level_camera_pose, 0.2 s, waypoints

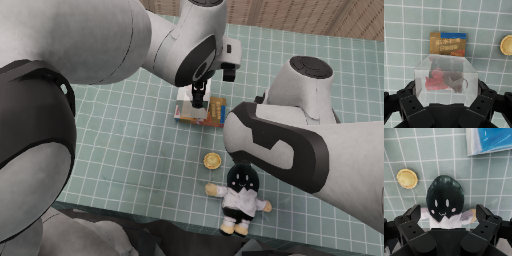R 155 718 206, -11 97 -21, 98 6 -21, 85. L 18 699 402, -1 100 1, -8 1 -100, 78. Camera 827, 0 92 39, 100 0 0
R539680302489597479598506479085 L505675351499600501492501400078

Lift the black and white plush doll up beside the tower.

R539681302490598481597506478085 L508677351500600500494500400038
